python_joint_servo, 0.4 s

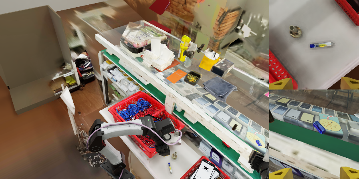R joints 9 59 80 -48 0 0, 303 -261 396, 88 14 -45, 15 -99 0, 44. L joints -42 68 65 -60 4 7, 197 114 208, 28 -36 -89, -78 -63 1, 45. Camera -323 -65 1126, 58 44 -68, 60 -80 0
right.servo_j([0.155, 1.036, 1.405, -0.830, 0.004, 0.003])
right.gripper.move(0.044)
left.servo_j([-0.737, 1.192, 1.132, -1.047, 0.077, 0.129])
left.gripper.move(0.045)

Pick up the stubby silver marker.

right.servo_j([0.052, 1.149, 1.483, -0.889, -0.288, -0.213])
left.servo_j([-0.752, 1.384, 1.215, -1.091, 0.098, 0.610])
left.gripper.move(0.044)
